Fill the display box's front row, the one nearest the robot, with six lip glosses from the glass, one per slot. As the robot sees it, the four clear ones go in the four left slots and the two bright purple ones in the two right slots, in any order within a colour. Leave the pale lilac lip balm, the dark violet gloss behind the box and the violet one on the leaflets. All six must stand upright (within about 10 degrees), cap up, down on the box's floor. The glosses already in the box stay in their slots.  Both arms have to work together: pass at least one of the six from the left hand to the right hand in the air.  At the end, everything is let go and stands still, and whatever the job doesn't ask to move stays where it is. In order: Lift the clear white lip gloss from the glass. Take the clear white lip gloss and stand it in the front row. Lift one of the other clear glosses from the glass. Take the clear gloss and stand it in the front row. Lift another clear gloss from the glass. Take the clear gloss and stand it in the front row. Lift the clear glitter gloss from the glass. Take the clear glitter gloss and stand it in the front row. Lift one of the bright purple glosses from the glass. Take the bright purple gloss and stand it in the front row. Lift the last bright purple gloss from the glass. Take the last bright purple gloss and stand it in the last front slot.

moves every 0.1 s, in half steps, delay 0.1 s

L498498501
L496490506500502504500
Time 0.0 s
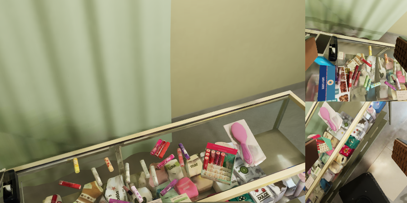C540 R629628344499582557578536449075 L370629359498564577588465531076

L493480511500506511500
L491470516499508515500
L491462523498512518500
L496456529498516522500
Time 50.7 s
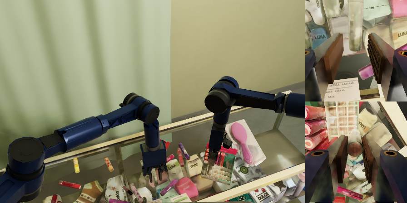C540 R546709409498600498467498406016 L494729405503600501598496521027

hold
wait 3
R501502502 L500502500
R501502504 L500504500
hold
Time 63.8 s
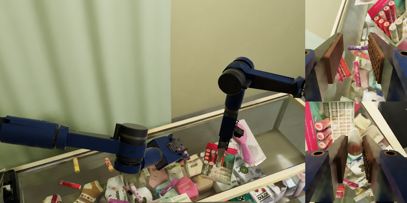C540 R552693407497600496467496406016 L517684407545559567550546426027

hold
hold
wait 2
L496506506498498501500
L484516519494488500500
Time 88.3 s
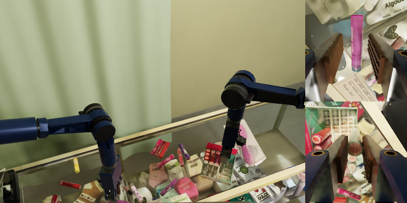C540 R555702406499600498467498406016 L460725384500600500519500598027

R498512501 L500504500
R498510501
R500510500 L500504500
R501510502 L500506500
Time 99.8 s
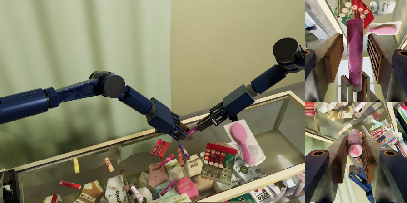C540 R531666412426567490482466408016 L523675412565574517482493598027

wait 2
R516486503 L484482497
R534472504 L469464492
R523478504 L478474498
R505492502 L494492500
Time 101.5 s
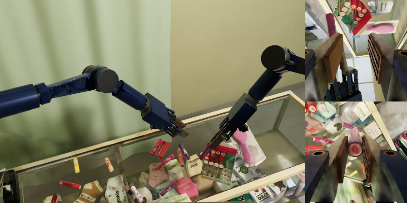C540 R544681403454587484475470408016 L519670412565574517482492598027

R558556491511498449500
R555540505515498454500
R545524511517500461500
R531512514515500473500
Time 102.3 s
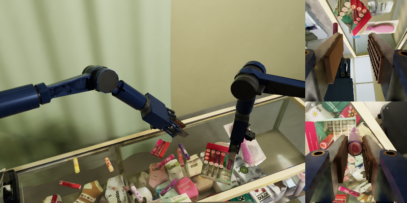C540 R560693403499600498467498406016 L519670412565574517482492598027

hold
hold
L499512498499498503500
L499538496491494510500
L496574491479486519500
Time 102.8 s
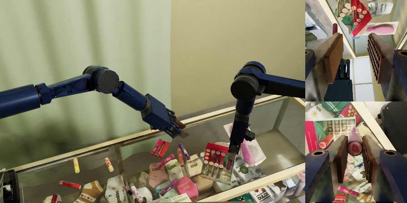C540 R560693403499600498467498406016 L519672411563576517481494598027

L492602486474478527500
L486620475470474535500
L479626467470468539500
L470622460473462542500
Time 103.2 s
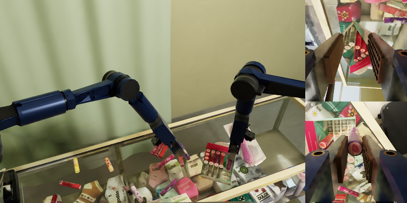C540 R560693403499600498467498405016 L515694407542590509463508592027

L463612452478460543500
L460592451483462541500
L463572452488466537500
L470548460492474529500
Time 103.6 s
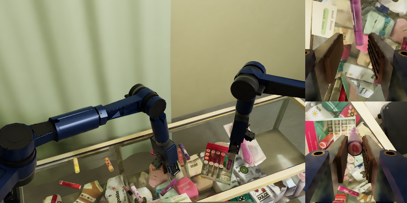C540 R560693403499600498467498405016 L506716398510599503434505575027

L482528475496486517500
L496510489498496505500
hold
hold
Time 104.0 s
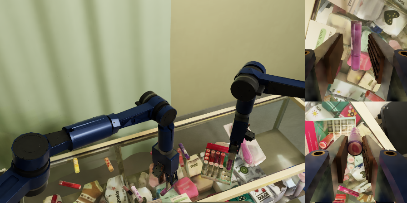C540 R560693403499600498467498405016 L503721394500600500427499569027

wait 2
R501508502 L500506500
R500516504 L498510501
R500520504 L500512500
R499516503 L500508500
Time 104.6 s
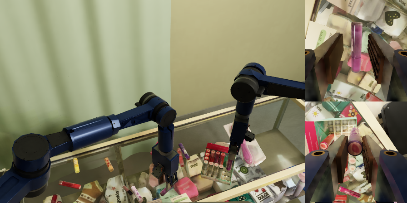C540 R560695404499600498467498406016 L503722394500600500427500569027

R501516502 L500506500
R501518502 L500506500
R500518500 L500506500
R500518500 L500504500
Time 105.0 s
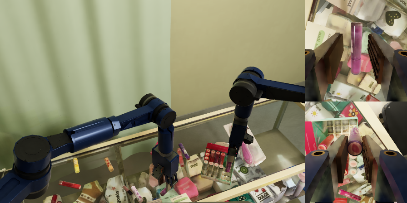C540 R560698404499600498467498406016 L503724394500600500427500569027

R500518500 L500504500
R500518500 L500504500
R499516503 L499504498
R499514503 L499504498
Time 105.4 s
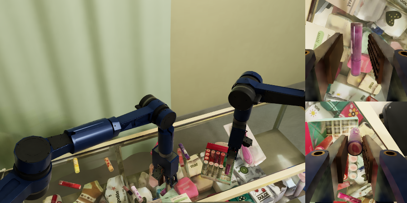C540 R560702405499600498467498406016 L503724394500600500427500569027

R500512500 L500504500
R500510500
R500510500 L500504500
R500508500 L500506500
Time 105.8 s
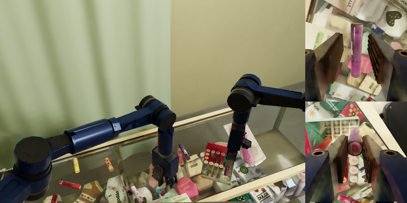C540 R560704405499600498467498406016 L503725394500600500427500569027

R500508500 L500508500
R498508501 L500506500
R498508501 L500506500
R501506502 L500506500
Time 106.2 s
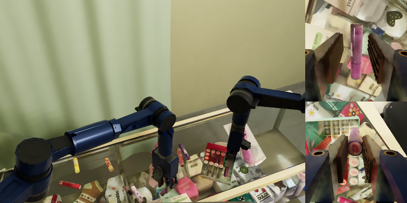C540 R560706405499600498467498406016 L502726394500600500427500569027

R501504502 L500504500
R500504500 L499504498
R500506500 L500504500
R500506500 L500504500500502500500
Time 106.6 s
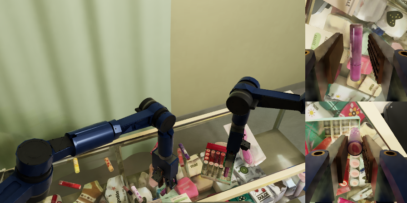C540 R560707405499600498467498406016 L502727394500600500427500569027

R500506500 L501504497
R500506500 L500504500
R500504500 L500504500
R499504503
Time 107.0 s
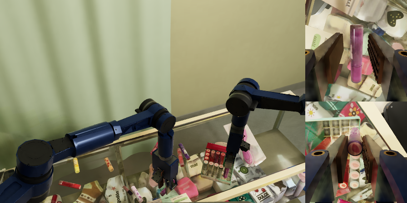C540 R560708405499600498467498406016 L502728394500600500428500569027

R499506503 L500504500
R500506500 L500504500
R500504500 L500504500
hold
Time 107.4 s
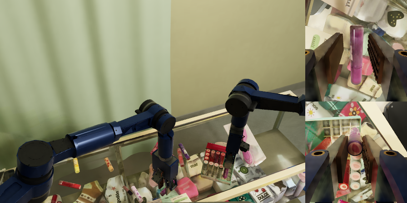C540 R560709406499600498467498406016 L502729394500600500428500569027

hold
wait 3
R500504500 L500502500
R498504501 L500504500
R497504499
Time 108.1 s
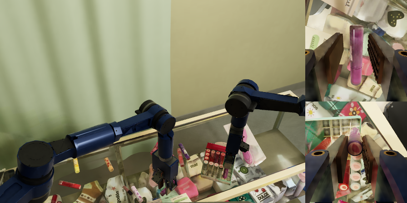C540 R559709406499600498467498406016 L502729394500600500428500569027

R497504499 L500502500
R498504501 L500504500
hold
R500504500 L498504501
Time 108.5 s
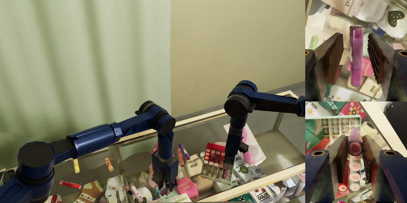C540 R559710406499600498467498406016 L502730394500600500428500569027

R500504500 L498504501
hold
R500502500 L500502500
R500504500 L500504500
hold
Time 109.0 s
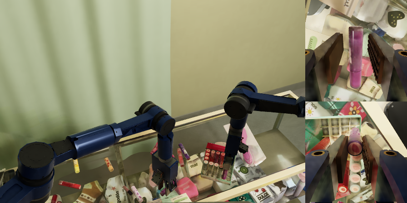C540 R559711406499600498467498406016 L502731394500600500428500569027

R500504500
R500506500 L500502500
R500504500
R500504500 L500504500
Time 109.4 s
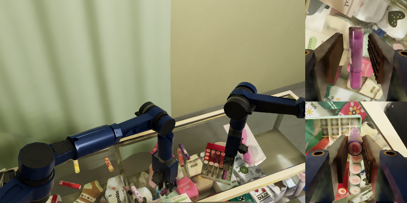C540 R559712406499600498467498405016 L502731394500600500428500569027

R500504500
hold
R500504500 L500502500
R500504500 L500504500
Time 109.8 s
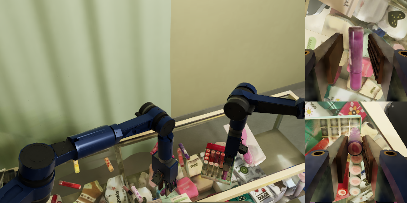C540 R559712406499600498467498405016 L502731394500600500428500569027

hold
R500504500 L502504499
R500506500
L500502500
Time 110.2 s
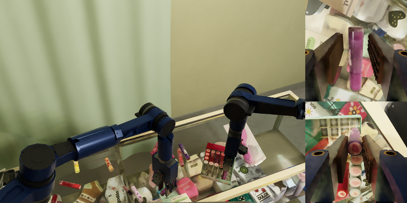C540 R559713406499600498467498405016 L502732394500600500428500569027

R500502500 L500502500
R500504500 L500504500
hold
R500504500 L500502500
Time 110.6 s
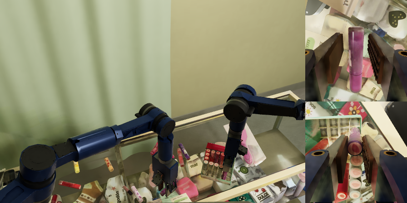C540 R559714406499600498467498405016 L502733394500600500428500569027

R500504500 L500504500
hold
R500502500 L500504500
R500504500
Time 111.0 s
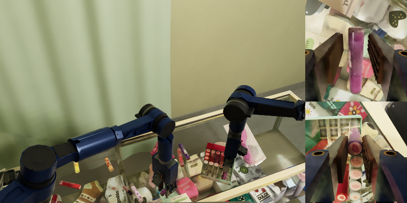C540 R559715406499600498467498405016 L502733394500600500428500569027

hold
R500504500 L500502500
R500504500 L500504500
hold
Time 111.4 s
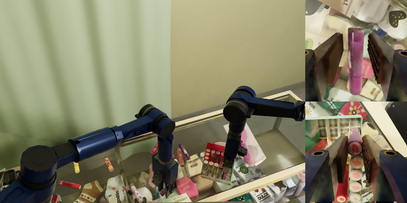C540 R559715406499600498467498405016 L502734394500600500428500569027

hold
hold
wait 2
R500502500502500499517 L499500498500500500483
R500500500502500499517 L500500500500500500483
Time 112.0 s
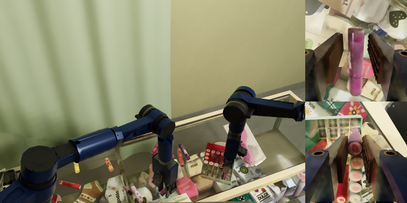C540 R559716406499600498467498406017 L502734394500600500428500569025

R499500498500500500513 L500500500500500500488
hold
hold
hold
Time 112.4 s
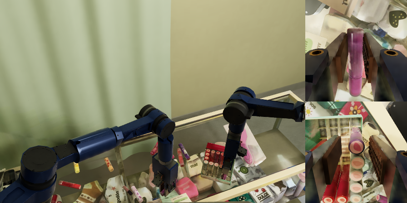C540 R559716406499600499467499406031 L502734394500600500428500569015

L500500500500500500505
R500492500 L500492500
R500482500 L500482500
R501468502 L501470502
R501460502 L501460502
R491464504499500509500 L503464507504506494500
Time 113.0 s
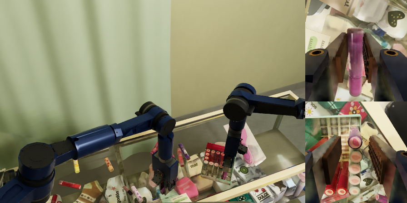C540 R559711406499600499467498406031 L502730394500600500428500569015

R481472505499500515500 L507470512508512488500
R475468507498502522500 L507464519513518482500
R469460508496500529500 L509456524515522477500
R468456510497500531500 L507454525514522475500
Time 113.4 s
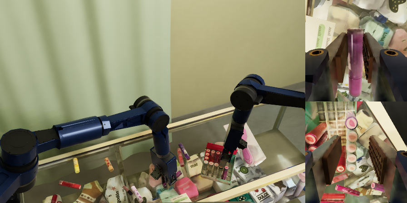C540 R554704406485599497468492405031 L505722396511599506436502577015

R468458510496502529500 L507454525513522478500
R467458508496502529500 L509454524513522478500
R467458508496502529500 L509454524515522477500
R468458510496502529500 L509454522515522477500
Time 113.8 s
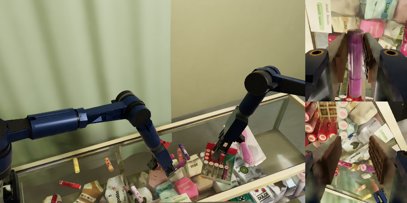C540 R546695408464593494471482406031 L508712401530595513451503587015

R468458510497502531500 L510454522513522478500
R467458508497502531500 L509454522512522476500
R467458508496500529500 L509456522514522475500
R467458508496500529500 L509456522515520477500
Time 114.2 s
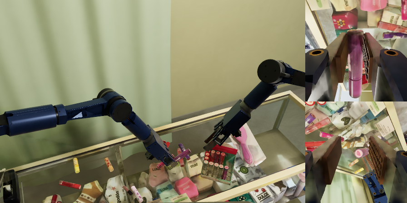C540 R538686409443582492476474406031 L511702406549586516468500595015

R467458508496502529500 L510456522513520478500
R475466507497502525500 L507464519510518481500
R479474508497502520500 L504472516507514485500
R489488504497500510500 L501486508503506492500
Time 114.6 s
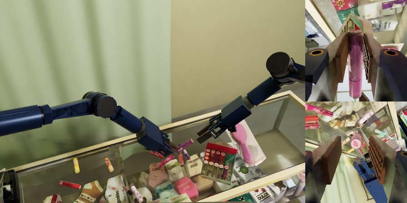C540 R531678411428569490482467407031 L514694409563576515483495598015

hold
hold
hold
hold
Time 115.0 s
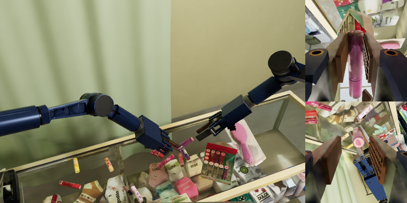C540 R531677412426567490482466408031 L514693410565574514484495599015

L507494502
L516488503
L526482505
L530478506
L527480505
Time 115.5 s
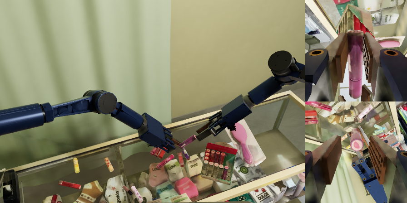C540 R531677412426567490482466408031 L517690411565575515484495599015

L522484502
L511492500
L502496499
L500500500
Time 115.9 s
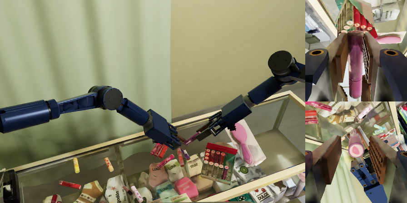C540 R531677412426567490482466408031 L520688412565574515484494599015

hold
R500500500500500500479
R500500500500500500479
R500500500500500500486
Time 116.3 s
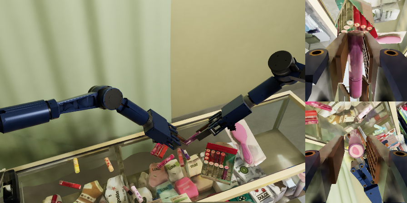C540 R531677412426567490482466408020 L520687412565574515484495599015

R500500500500500500495
R500500500500500500495
R500500500500500500495
R500500500500500500505 L500500500500500500516
L500500500500500500516
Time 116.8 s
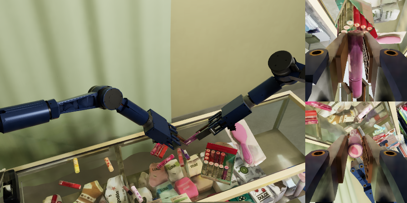C540 R531677412426567490482466408015 L520687412565575515484495599016

L500500500500500500512
hold
hold
hold
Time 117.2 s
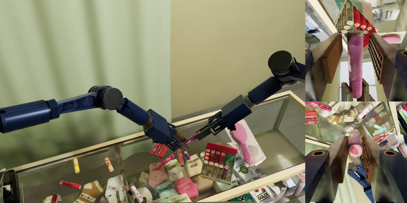C540 R531677412426567490482466408015 L520687412565574515484494599029

hold
R518484502 L483482496
R534470504 L469464492
R524478506 L478474498
R506494504 L494492502
hold
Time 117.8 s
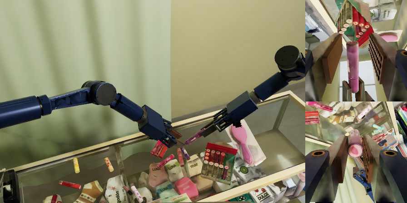C540 R535673412426567490482466408015 L516683411565574515484494599029

hold
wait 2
R502506493499500496500
R509524477497496486500
R520544458495492474500
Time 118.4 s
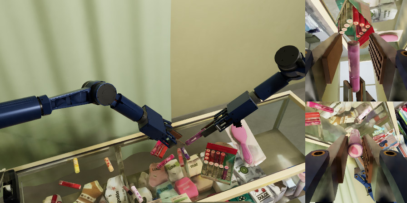C540 R536675411428569489481466408015 L517683411565574515484494599029

R533558447494490462500
R547562450497490452500
R560558460502492448500
R567548474507494446500
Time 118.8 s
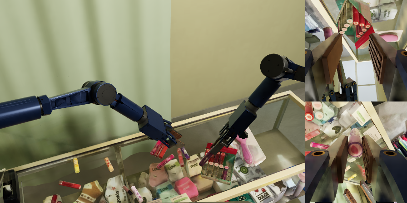C540 R545687401453587483476469408015 L517683411565574515484494599029

R569532491512498446500
R565518507516500451500
R553506516519502461500
R539498517517502472500
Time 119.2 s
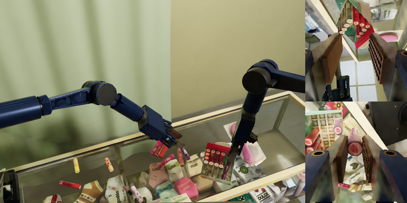C540 R560693400489599491468488406015 L517683411565574515484494599029

R521494511511502483500
R506498504504500494500
hold
hold
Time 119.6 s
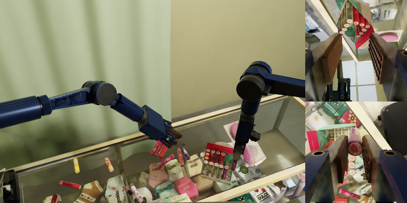C540 R564692402499600498467498406015 L517683411565574515484494599029

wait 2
R500508500
R498516501
R497518499
R497514499501500502500
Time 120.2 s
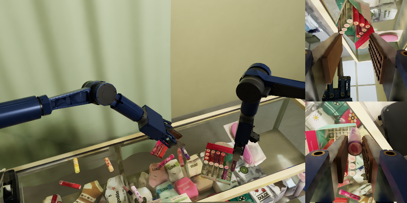C540 R564694402499600498467498406015 L517683411565574515484494599029

R498514501
R501518502
R501518502
R500518500
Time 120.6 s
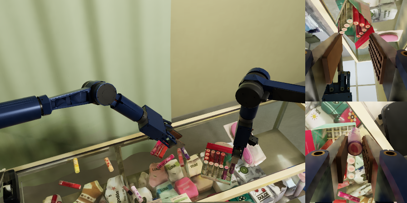C540 R563698402499600498467498406016 L517683411565574515484494599029

R500516500
R500514500
R501512502
R500510500
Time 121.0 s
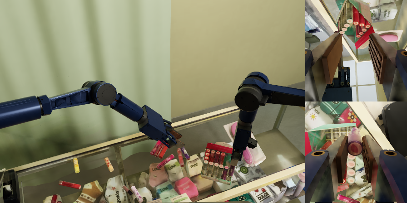C540 R563701402499600498467498406016 L517683411565574515484494599029

R500510500
R501510502
R501508502
R500506500
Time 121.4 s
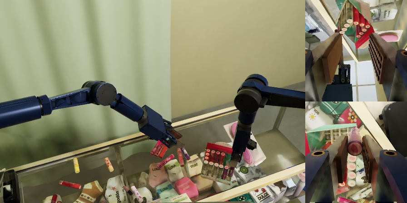C540 R563703403499600498467498406016 L517683411565574515484494599029

R501506502
R501508502
R500506500
R500504500
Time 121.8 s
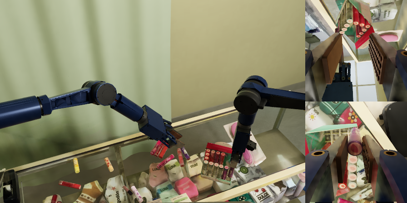C540 R563704403499600498467498406016 L517683411565574515484494599029

R499504503
R499504503
R500504500
R500504500
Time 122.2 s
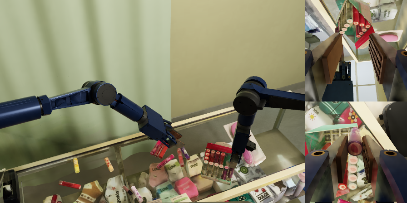C540 R563705403499600498467498406016 L517683411565574515484494599029

R501506502
R501506502
R500504500
R500504500
